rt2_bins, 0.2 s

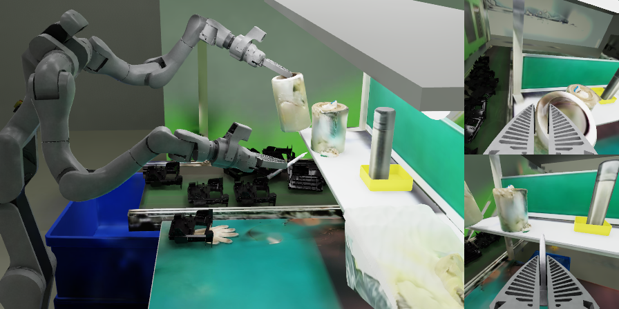R 671 -192 404, 89 33 -31, 35 -94 0, 11. L 746 220 601, 84 -31 -44, -28 -95 14, 26. Camera 440 -1764 1007, 5 94 -34, 100 -5 0

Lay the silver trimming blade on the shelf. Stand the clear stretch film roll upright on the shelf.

0 148 132 136 128 136 120 255 149 122 127 131 134 138 255
